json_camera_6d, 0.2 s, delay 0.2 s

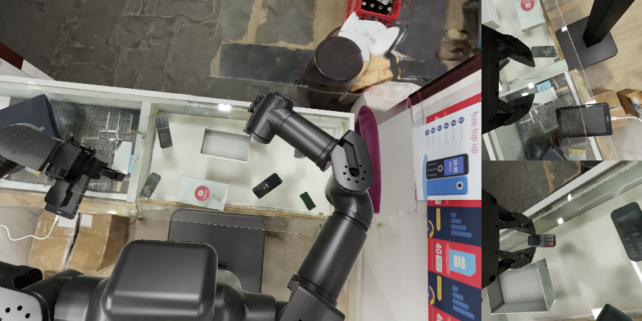R 36 -141 1029, -20 5 98, -46 87 -14, 33. L -435 34 904, -1 15 99, -89 -46 6, 67. Camera 1006, 1 -15 -99
{"right": {"position": [0.036, -0.141, 1.029], "rotation": [0.863, 0.482, 0.148, -0.464, 0.874, -0.141], "gripper": 0.033}, "left": {"position": [-0.435, 0.034, 0.904], "rotation": [-0.459, 0.877, -0.144, -0.888, -0.456, 0.059], "gripper": 0.067}}

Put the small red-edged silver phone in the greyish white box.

{"right": {"position": [0.036, -0.142, 1.019], "rotation": [0.862, 0.485, 0.148, -0.467, 0.873, -0.141], "gripper": 0.019}, "left": {"position": [-0.435, 0.034, 0.904], "rotation": [-0.460, 0.876, -0.144, -0.888, -0.456, 0.059], "gripper": 0.068}}
